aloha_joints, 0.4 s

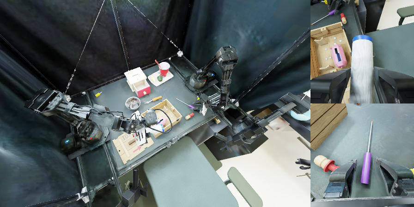R joints 73 20 35 -40 79 155, -174 -277 26, 67 45 -59, 56 -83 0, 45. L joints -47 -10 11 21 58 -39, -253 140 260, -15 -56 -82, -97 26 1, 39. Camera -434 216 837, 45 -26 -85, -50 -87 0
[-0.815, -0.170, 0.186, 0.363, 1.019, -0.672, 0.63, 1.272, 0.356, 0.609, -0.695, 1.371, 2.697, 0.72]

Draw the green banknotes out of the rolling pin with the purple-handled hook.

[-0.815, -0.170, 0.186, 0.363, 1.019, -0.672, 0.00, 1.274, 0.393, 0.623, -0.702, 1.338, 2.720, 0.74]
